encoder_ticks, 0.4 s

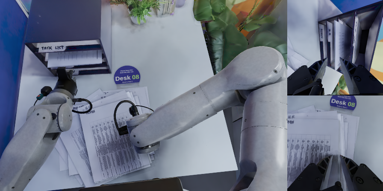R joints -8 -68 -35 -120 136 -13 -65, 279 -4 63, 33 7 -94, 21 -98 0, 19. L joints 94 -45 -70 -123 -126 -33 44, 463 206 172, 81 -5 -58, 58 -1 81, 34. Camera 95 -14 853, 35 -4 -93, -10 -99 0
1958,1277,1653,678,3600,1896,1306,19,3120,1535,1248,649,611,1676,2546,34

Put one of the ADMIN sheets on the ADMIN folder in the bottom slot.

1952,1274,1650,683,3596,1895,1309,20,3354,1544,1164,561,604,1710,2382,34
